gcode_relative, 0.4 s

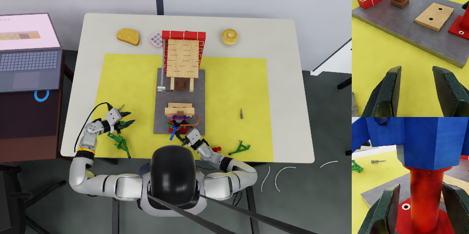R 259 -18 58, 72 69 2, 69 -72 0, 43. L 286 181 78, 46 -78 -43, -86 -51 1, 34. Camera -5 0 1024, 30 -1 -96, 0 -100 1

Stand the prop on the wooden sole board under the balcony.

T1 G91 G1 X-0.9 Y-0.3 Z-0.1 A0.0 B0.0 C0.0 S44.4
T2 G91 G1 X0.0 Y0.0 Z0.0 A0.0 B0.0 C0.0 S32.6
